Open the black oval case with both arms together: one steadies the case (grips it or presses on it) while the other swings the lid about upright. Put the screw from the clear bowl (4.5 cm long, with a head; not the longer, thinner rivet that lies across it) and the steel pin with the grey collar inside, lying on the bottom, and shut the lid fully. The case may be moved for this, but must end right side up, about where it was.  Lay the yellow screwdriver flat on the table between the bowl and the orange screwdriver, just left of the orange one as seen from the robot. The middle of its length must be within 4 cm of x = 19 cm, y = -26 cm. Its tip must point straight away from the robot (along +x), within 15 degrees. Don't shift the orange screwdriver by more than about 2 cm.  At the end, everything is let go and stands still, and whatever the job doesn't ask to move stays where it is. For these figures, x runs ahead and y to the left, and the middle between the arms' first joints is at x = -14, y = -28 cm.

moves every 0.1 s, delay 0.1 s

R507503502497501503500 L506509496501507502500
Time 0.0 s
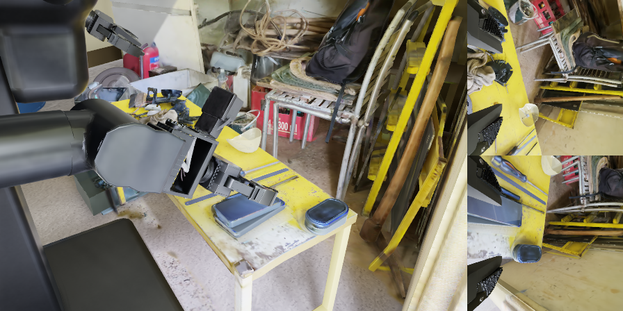C531 R514603393558559556569501428082e416533307 L439568510576558529532505405083e335532431

R513507504495501507500 L511518493501515503500
R521503508495501507500e536531502 L513523490501519504500e483485545
R523503507494502507500e543534504 L512524491501518505500e487486547
R524504507493501506500 L512524490501518505500
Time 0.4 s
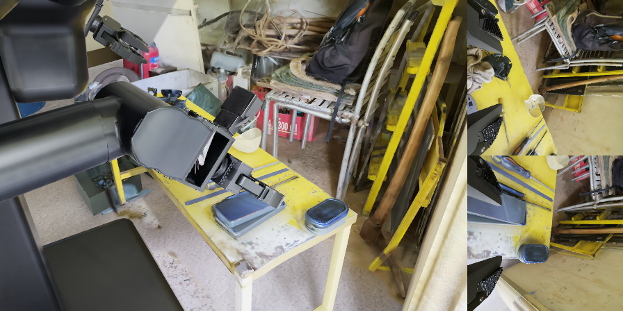C531 R518608394552569550567503426082e425541310 L443574508578561515512508401083e332529442

R523504508493501506500 L513524490501518505500
R524504507493502507500 L514523491501518505500
R523504508494502507500 L515522491501519504500
R524504508494502507500e547525532 L514522491501519504500
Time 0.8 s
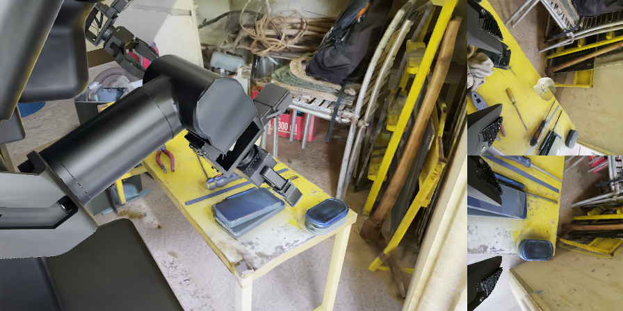C531 R525611396544580541566502425082e440555319 L448584504575566496486509401083e331526460

R523506507494502508500e548521533 L514522492502518504500
R526506504493502507500 L514522492502518504500
R523507506493502508500 L514522491501518504500
R526510500491503509500e572494501 L514522492501518504492
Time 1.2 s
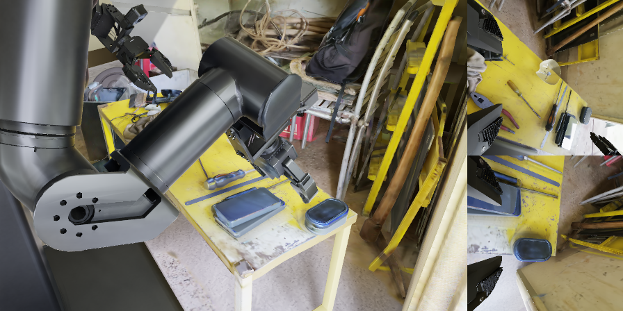C531 R531613400536587534565504424082e459561329 L453593500567571479461510409083e337525477

R530510500490504510500e572492509 L514522492502519504492
R530509502490504510500e566490516 L513522492502519504485
R528510503490503510500e556489522 L513521492502518504488
R523511505492502509500 L514521493502518504484
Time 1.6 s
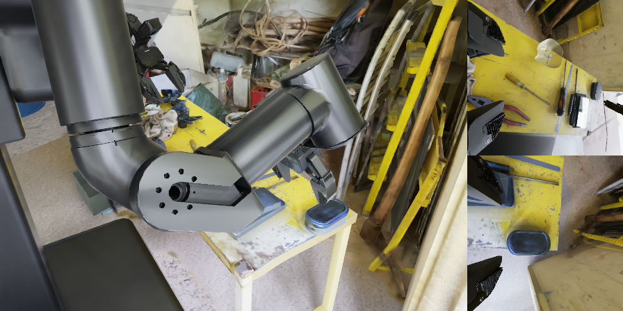C531 R540617401525594522561502421082e482559332 L459602497555575464438508422072e347525493

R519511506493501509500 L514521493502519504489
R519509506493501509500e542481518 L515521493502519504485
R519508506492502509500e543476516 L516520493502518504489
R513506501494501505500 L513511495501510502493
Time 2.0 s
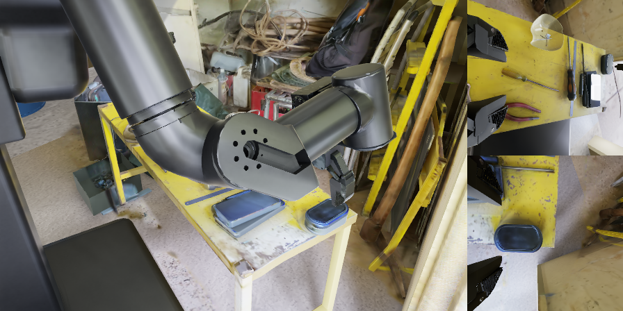C531 R548621404513598512559502419082e498554341 L463611493538579453419505442056e360529501

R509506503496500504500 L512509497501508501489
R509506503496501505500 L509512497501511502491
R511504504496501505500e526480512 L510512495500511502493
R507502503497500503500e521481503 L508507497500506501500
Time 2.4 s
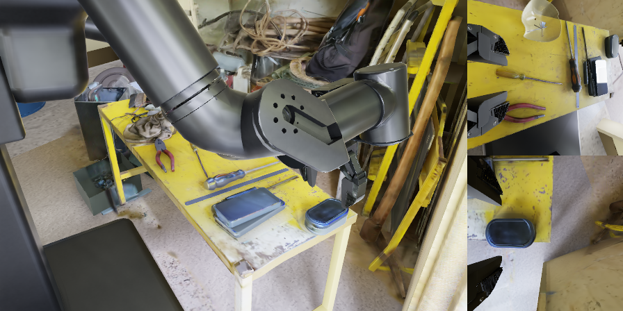C531 R552623405506600506558502418082e507548347 L466616492528581449411502455045e370536501

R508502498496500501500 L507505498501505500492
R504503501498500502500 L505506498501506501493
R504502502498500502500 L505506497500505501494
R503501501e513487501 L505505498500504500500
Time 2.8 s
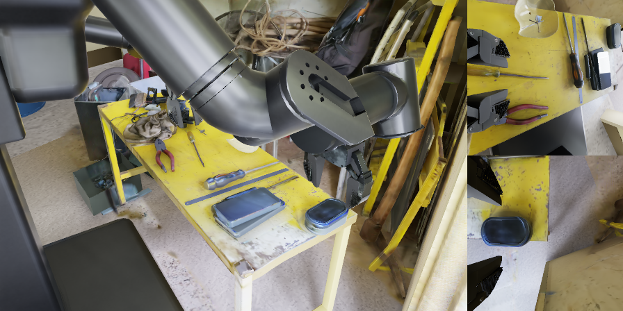C531 R554624405503600502557500418082e513543349 L468619491523582447408501462038e375539501

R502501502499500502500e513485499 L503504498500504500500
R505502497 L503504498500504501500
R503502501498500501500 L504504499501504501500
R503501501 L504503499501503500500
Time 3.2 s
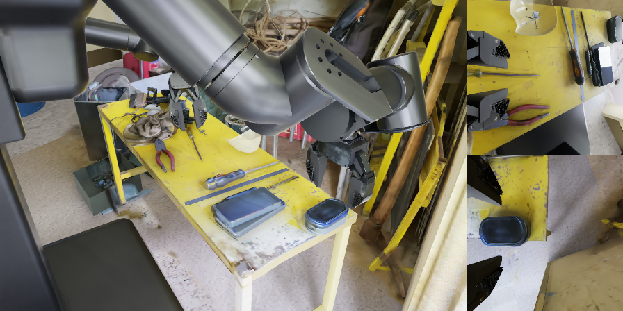C531 R555624405501600501557501418082e517539349 L469621490519582446406500467036e379541501

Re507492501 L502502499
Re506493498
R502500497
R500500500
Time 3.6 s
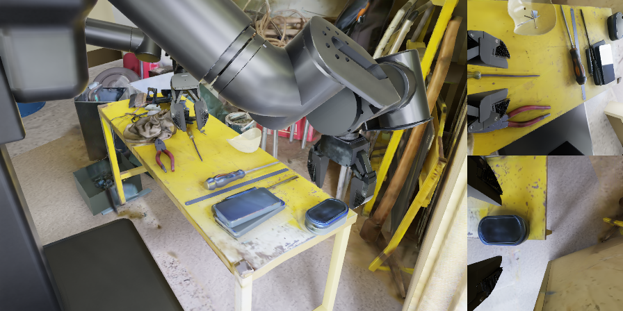C531 R556625405500600500557500418082e519537350 L470621490518582446405501468036e381541501

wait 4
R500505500 L498502508506501504494
R500510501 L497504517513501508494
R499512501 L498503520516500508495
R499512500500500501500 L497503520515500508500
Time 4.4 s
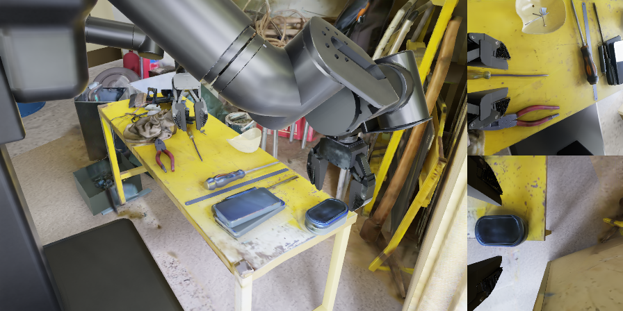C531 R556627406500600500557500418082e519537351 L469623494512589456405497469032e382541502

R500511500e505493502 L495504519515501508500
R501509500e506493501 L497503519516501508500
R502509497 L498506515513501507500
R501510497 L499508512511501506500
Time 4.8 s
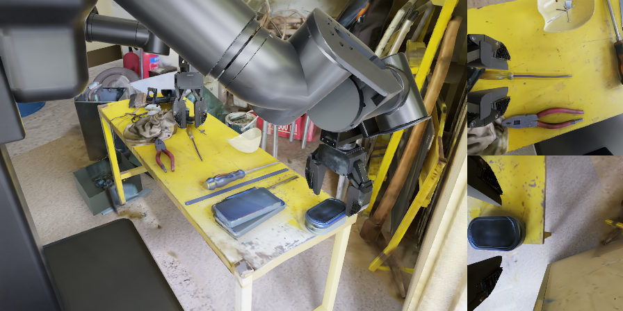C531 R555631407499600501557501418082e520535352 L467625503500597477405493469031e385541503

R500509498 L498513509506500503500
R500509500 L499516505
R500509499 L498519504
R500508499 L498520501
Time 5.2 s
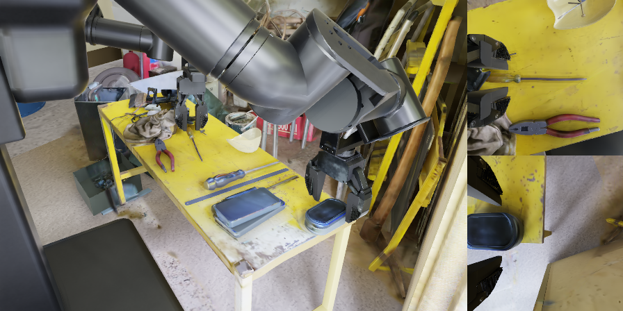C531 R556635406500600500557501418082e519536353 L467630506497599484405492469031e388542502

R501505499500500500473 L499512500500500501478
R501502500500500500473 L499504500500500501479
R501500500500500500476 L501499501500500500484
R500500500500500500485 L500500501500500500491
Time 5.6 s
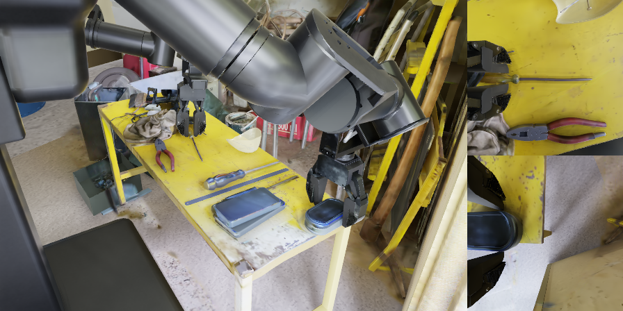C531 R556637406499600500557501418066e519536353 L466634506496599484405491469019e389543501

R500500499499500500495 L500500500500500500491
R500500499499500500495 L500500500500500500491
R500500500500500500494
R500500500500500500504 L503495491
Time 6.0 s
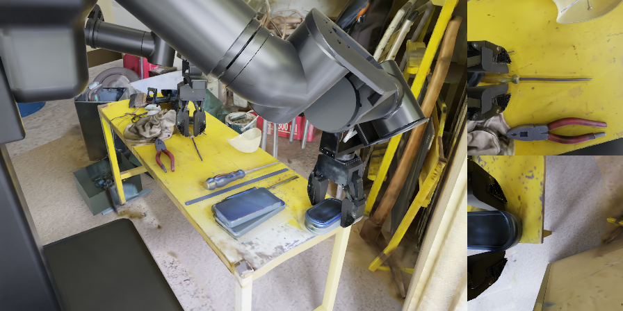C531 R556637406500600500557500418062e519536354 L466634506496599484405491469019e389543501

L506491481
L508487477
Re504495498 L504488480
Re504495498 L504489485
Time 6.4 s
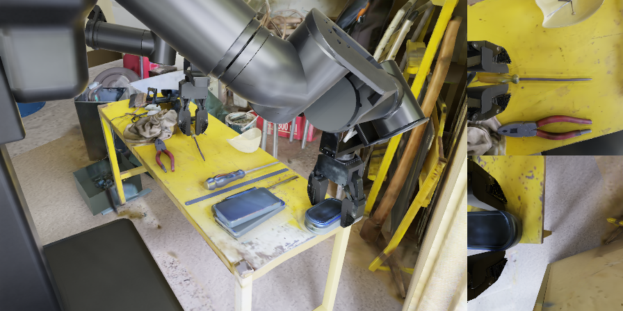C531 R555637406499600500557500418062e519536354 L469630500496599485405491469019e390544500

R501500498 L502493489
L501494492
L500493494e499495505
L500494495e500494506
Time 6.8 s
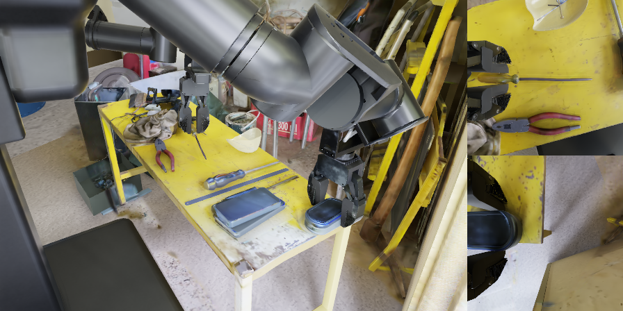C531 R556636406500600500558500418062e520535353 L470626496496599484405491469019e390545500

L501494497
L501495497
L501495497
L501495498
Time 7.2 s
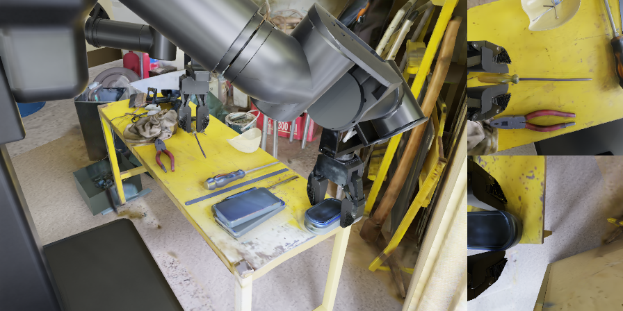C531 R555637406500600500557500418062e520535353 L470624495496599484405491469019e390543501

L501495498
L500497499
Le500495505
Le500495505
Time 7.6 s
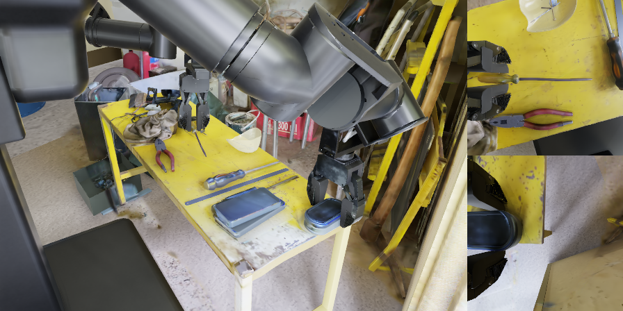C531 R555637406500600500557500418062e520534353 L470623494496599484405491469019e390543501

hold
hold
hold
R501500503500502500500 L502499493498492497490
R502500506500505500500 L503499487497485494490
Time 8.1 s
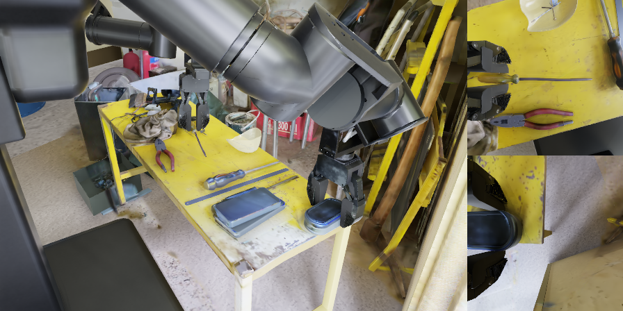C531 R555637406500600500557500418062e520535353 L471623494497599484406492467019e389543502

R502500508500506500500 L501499482495482493490
R501500508501506500500 L501499481495482493490
R500500507501506500500 L502499481495482494490
R500501507500506500500 L502499480495482494490
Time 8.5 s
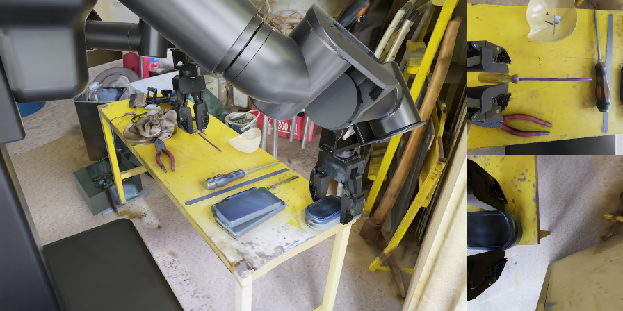C531 R557636409500600500551500414062e520535355 L472622488512597480417499445019e383546497

R499502507500505501500 L502499481495482493490
R499501508500505501500 L501499481494482493490
R500500507500506500500 L501500481494482494490
R499500508501506500500 L501499481495482494490
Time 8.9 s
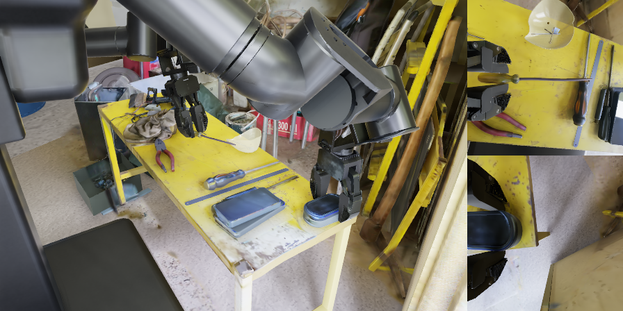C531 R557636411500600499544500410062e519536357 L474621481527594479434502425019e377551488

R498501507501505500500 L502499481495482493490
R497501508500504501500 L501500481495482493490
R496501510500505501500 L501501481495482494490
R497501510500505500500 L501501480495482495490
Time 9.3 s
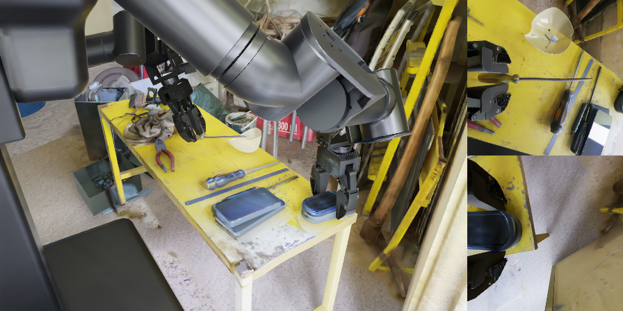C531 R556636414500600500538500407062e518537358 L475621475541589482455503411019e372557474

R496501510501505500500 L501501479496481498490
R494501511501505501500 L501501478496480501490
R493501511500505501500 L503501475496481501490
R493501511500505500500 L504501474496481501490
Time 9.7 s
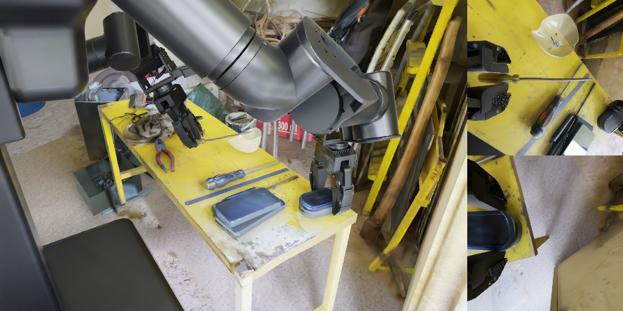C531 R556636418500600500531500405062e517539360 L476621468547588491482500402019e373561456

R494502510501505500500 L503502474496481502490
R493502510501504501500 L504502474497481502490
R493502510500504501500 L504503475497481502490
R493502509500504501500 L503503473496481502490
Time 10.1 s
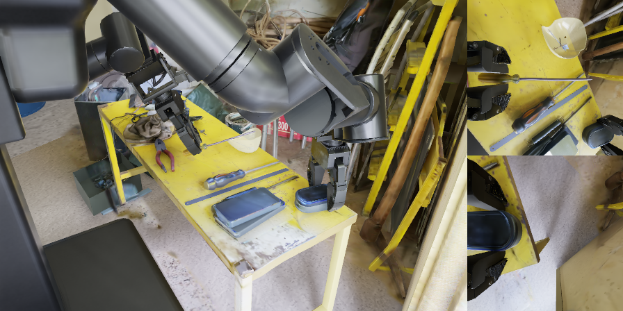C531 R554637422500600500525500403062e515540361 L478622460546589502511497401019e379563438

R494502507500504501500 L502503474495481502490
R495502506500503501500 L501501477496479502490
R496502504 L501502475496476502490
R497502501 L501503473495472503490
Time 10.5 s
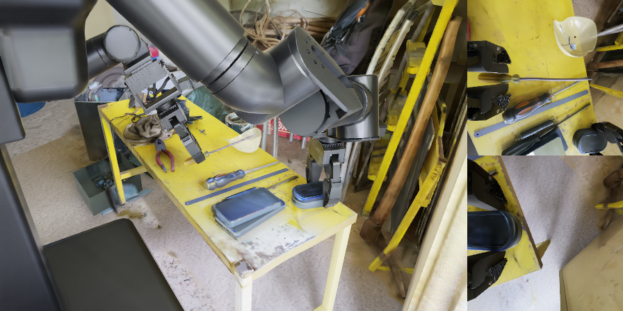C531 R553637424500600500521500402062e514541363 L480623452544589508529494404019e381563432

R498502499 L497510477493476509490
R498502500 L493516482490482513490
R498502500 L494517490491489514490e524508522
R498501499 L500512497494495510490e520506520
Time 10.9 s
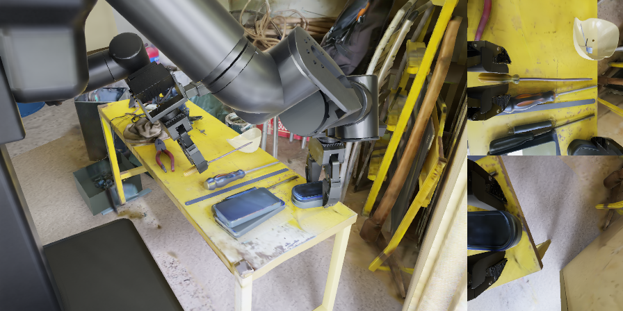C531 R553637425500600500520500402062e514541363 L479627445533594510549492413019e382563434

R498501499 L503508501496499506490
R498502500 L502507500497500505490
R498502500 L502506500497500505490e512502513
R498501499 L502505500497500504490e510502516
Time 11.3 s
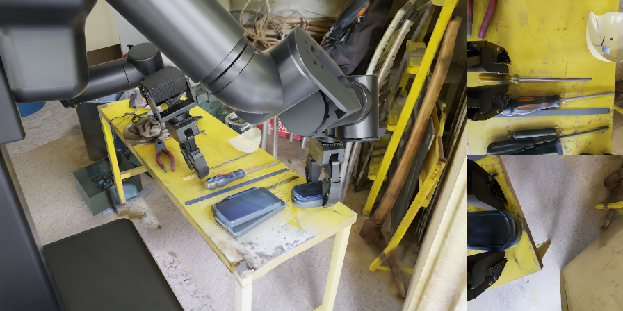C531 R553637425500600500520500402062e514541363 L479631444523597505552492415019e389565439

R498501499 L501505501498501504490
R498501499 L501506500498501504490
R498501499 L502505499497500504490
R499501499 L501503501498500502514e504501514
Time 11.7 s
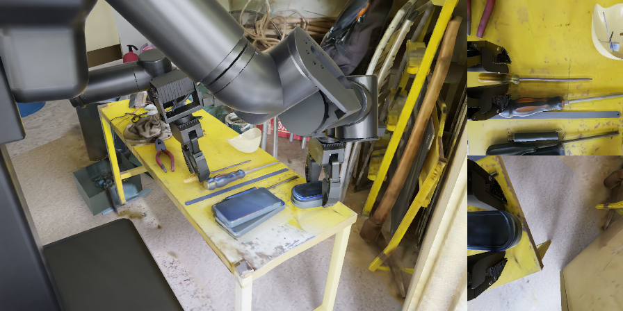C531 R553637425500600500520500402062e514541363 L479633444517598501552492415019e393566443

L502500501499500500510e499500514
L500501502501500500508
hold
hold
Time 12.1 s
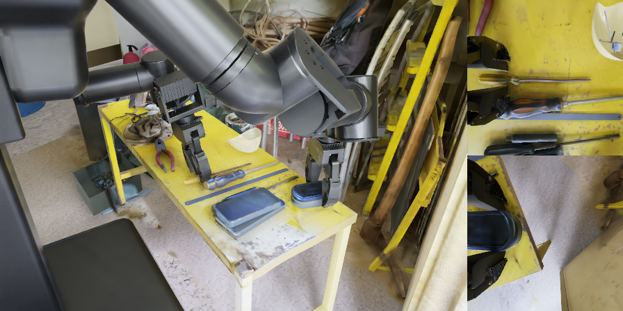C531 R553637425500600500520500402062e514541363 L479633445517599501553492415027e394566446

hold
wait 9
L500488500504500495500
L501476500509500489500
L501473497511501486500e464496510
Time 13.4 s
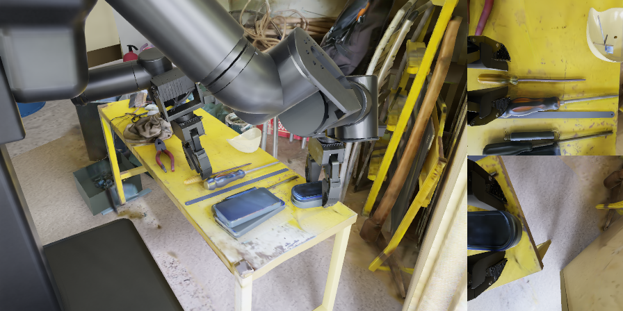C531 R553637425500600500520500402062e514541363 L480630445522597505553493415028e391566447

L502476496511501486500e466495516
L514482491508506489500
L525487485504510492500
L534492487503511493500
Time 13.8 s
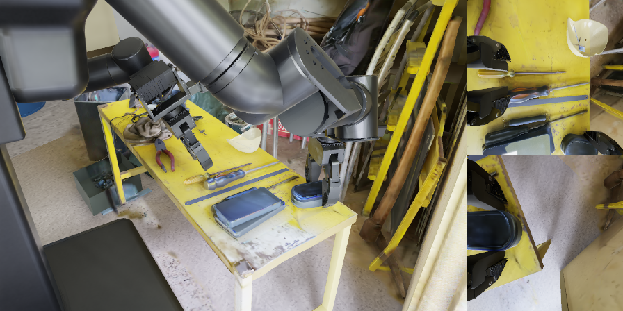C531 R553637425500600500520500402062e514541363 L484622443539591515547494412028e382564451

L536496488504510494500
L535498487504510495500e529501520
L536498486503511495500e530499523
L536500489503511495500
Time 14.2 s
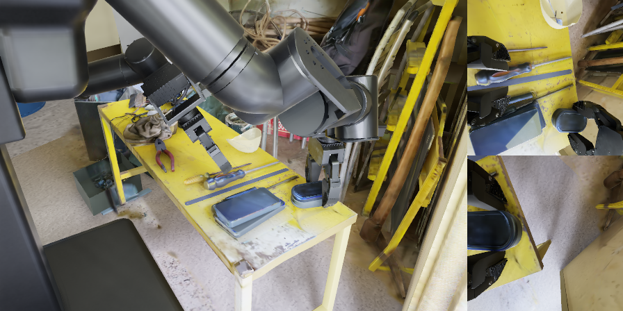C531 R553637425500600500520500402062e514541363 L498620437548587512534494406028e392565456

L536500489503510494500
L536500488503509494520
L535502487503510495520
L535502487503510495516e531493514
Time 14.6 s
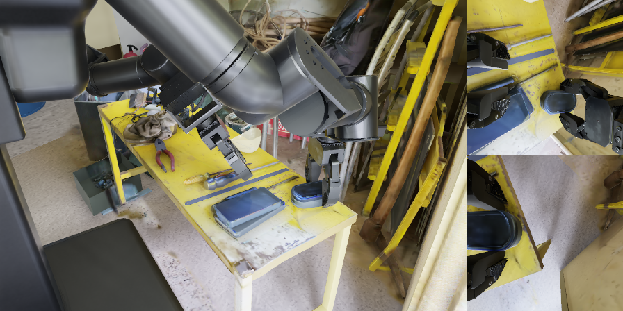C531 R553637425500600500520500402062e514541363 L512622432556583507519495402037e403564461

L535503489503509494524e530492514
L531503490503508495520
L525503492503507496515
L522501492502506497506
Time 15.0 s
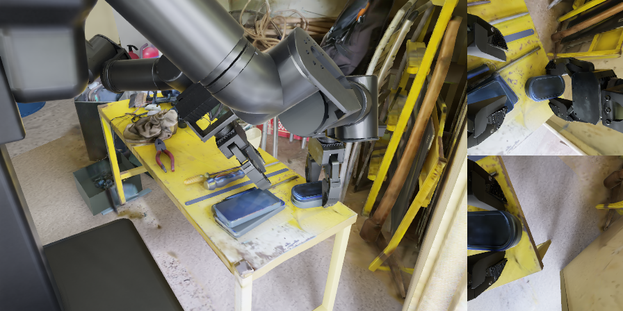C531 R553637425500600500520500402062e514541363 L524623427562579502507497400062e413562465

L515501496501504498500
L513500496501503498510e513494508
L511501497501503498510e512494508
L510501498502503498509
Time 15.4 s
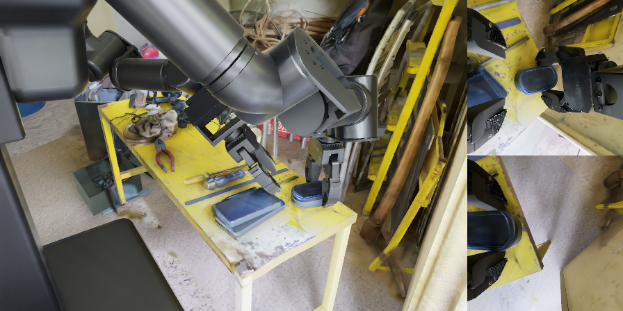C531 R553637425500600500520500402062e514541363 L530624424564577499501498400069e419560466

L508501499
L507500498501502499500
L507499498e508495506
L506499499501501499500e508495507
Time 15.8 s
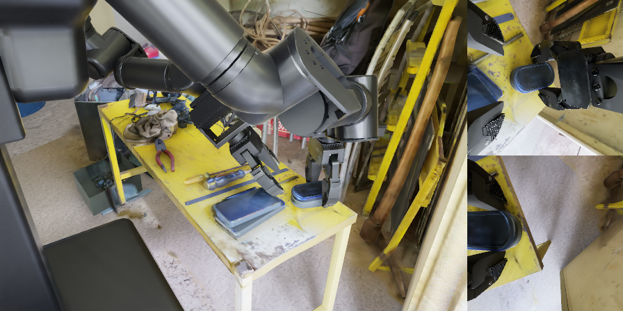C531 R553637425500600500520500402062e514541363 L533625423565576498498499400076e422559467

L506500500501501499500
L505500500501501499500
L504500499
L503498499
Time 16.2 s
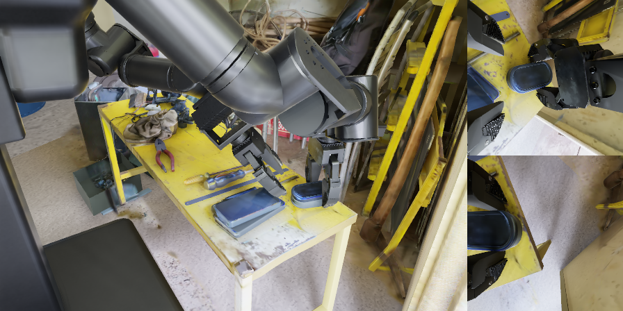C531 R553637425500600500520500402062e514541363 L534625423566575498497500400076e424558468

L501498500
L501498500
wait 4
L507507500
L513514500
L509511500
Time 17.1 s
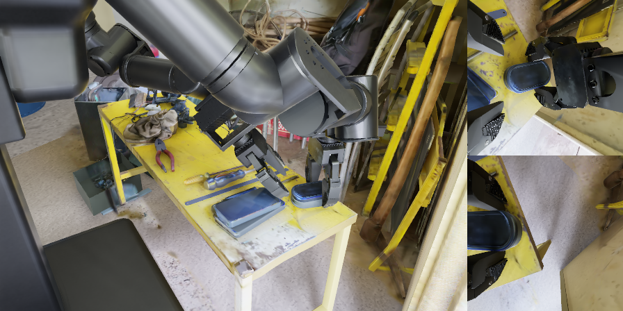C531 R553637425500600500520500402062e514541363 L536627423566575498496500400076e425557467

L508509499
L509510499
L509510499e512494499
L506506500e509495503
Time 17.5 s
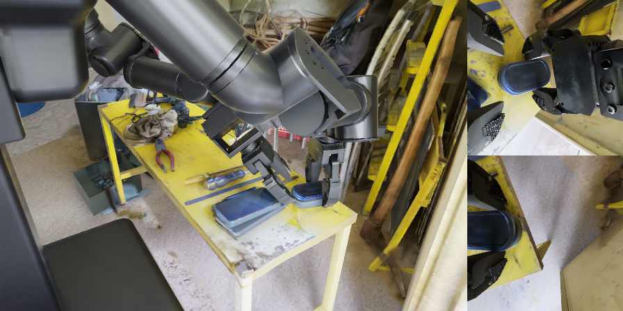C531 R553637425500600500520500402062e514541363 L540631423566575498496500400076e429556465

L505505500
L505505499
L504506499
L504504499
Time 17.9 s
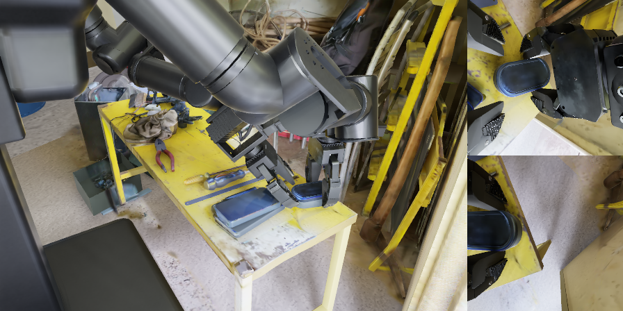C531 R553637425500600500520500402062e514541363 L542633423566575498496500400076e432555465

L504504499
L504504499e507495502
L504504500e507495503
L503503501
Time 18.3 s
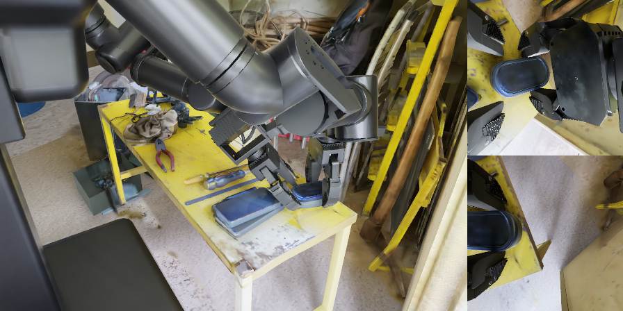C531 R553637425500600500520500402062e514541363 L544634422566575498496500400076e434554464

L501502500500500500471
L500501498499500500471
L500501499499500500475
R499501499 L500501500500500500487
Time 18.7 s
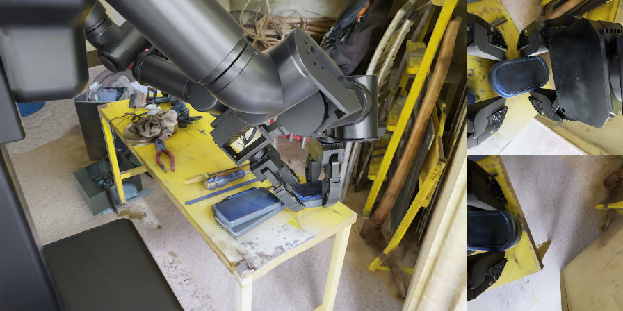C531 R553637425500600500520500402062e514541363 L544635422566575497496500400060e435554464

L499501501500500500487
L499501501500500500487
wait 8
R500502495500500500514
R500502492500500500508
R501499492500500500506
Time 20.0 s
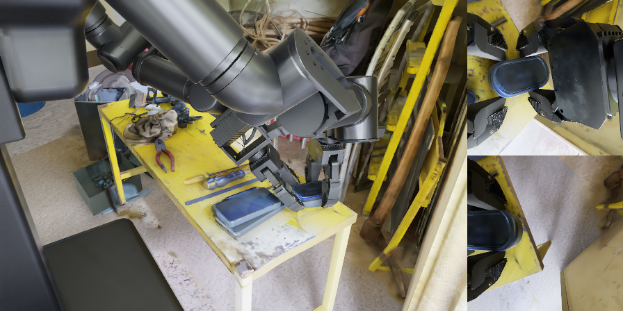C531 R552637424499600501520501402065e514541362 L544635422566575497496500400061e434554464

R502496494
R502493495
R502490494
R503486493
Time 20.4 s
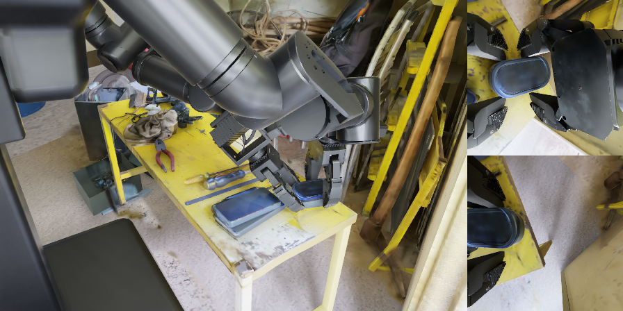C531 R552635423499600502520502402070e514542360 L544635422566575497496500400061e434554464

R503484492
R504482490
R506481488 L500501502
R507482486 L500501503
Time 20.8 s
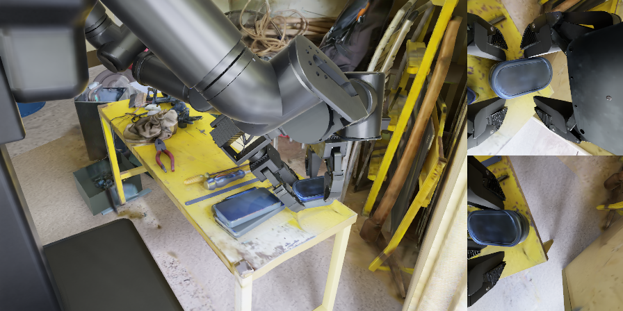C531 R552629421498600502520502402070e514542356 L544635421567575497495499400061e435554464

R507485485
R505488485
R505489485e508490482
R505491483e509488481
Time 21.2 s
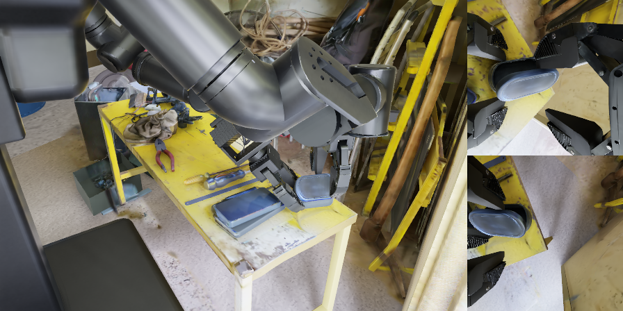C531 R553623417498600502519502402070e515541350 L544635422566575497496500400061e435554464

R506494483
R504496489
R502497492
R502498492
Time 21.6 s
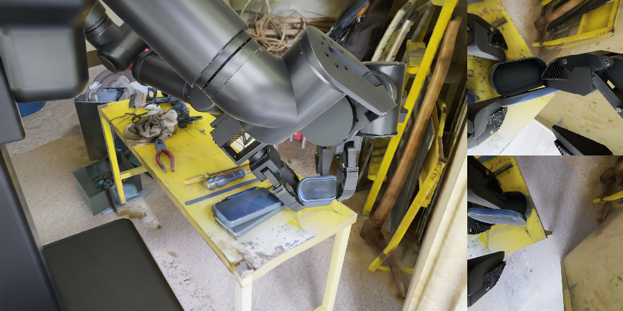C531 R555622411499600500520501402070e517538345 L544635423566575498496500400061e435554464

R502498492e506491490
R502498493e507489490
R504498492
R503498495
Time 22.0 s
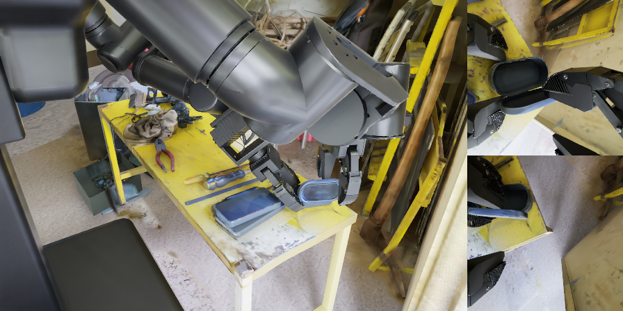C531 R555622408499600500519501402070e518536341 L544635423566575498496500400061e435554464

R502498498
R501498500
R501498501
R501498501
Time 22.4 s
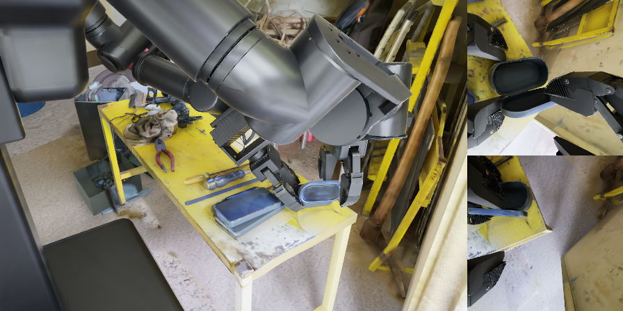C531 R556622407499600500520501402070e518535340 L544635423566575497496500400061e435554464

R501498501
R501498501
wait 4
R500497500 L500500500500500500515
R500494500 L500500500500500500515
